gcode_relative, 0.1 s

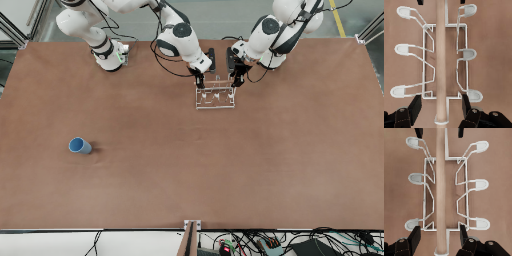R 272 66 181, -1 26 -97, 100 2 0, 62. L 268 226 184, 1 -23 -97, -100 -1 0, 62. Camera 858 28 1057, -35 -2 -94, 0 100 -2

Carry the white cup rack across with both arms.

T1 G91 G1 X0.3 Y0.2 Z-1.0 A0.0 B0.0 C0.0 S61.8
T2 G91 G1 X-0.1 Y0.0 Z-1.2 A0.0 B0.0 C0.0 S61.8
